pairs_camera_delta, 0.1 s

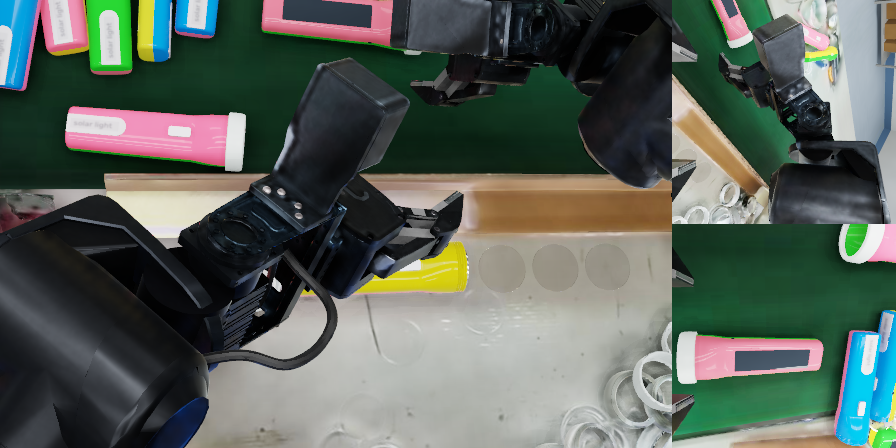R 88 -175 885, -48 -14 86, 9 -99 -12, 78. L 51 -35 667, 57 -35 75, 74 62 -27, 73. Camera 868, 19 -22 -96

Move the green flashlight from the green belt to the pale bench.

R: position x=+0 y=-10 z=+0 rotation rx=+0.6 ry=+0.0 rz=+0.6 grip=+1 | L: position x=+5 y=-4 z=-7 rotation rx=-0.6 ry=+0.7 rz=+0.7 grip=+1
